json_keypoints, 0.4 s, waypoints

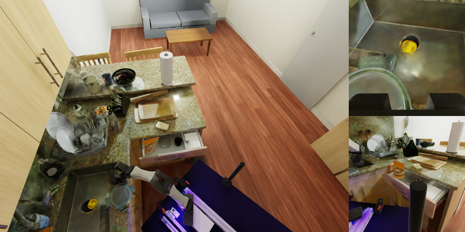R 520 -98 167, 65 41 -64, 49 -87 -6, 13. Camera 81 210 1426, 6 -62 -78, -100 -9 0
{"arm": {"points": [442.6, -147.0, 244.4, 512.2, -83.3, 168.4, 528.6, -112.2, 166.5]}}

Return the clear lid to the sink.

{"arm": {"points": [436.2, -149.0, 276.2, 509.9, -92.1, 199.9, 519.7, -109.5, 199.0]}}
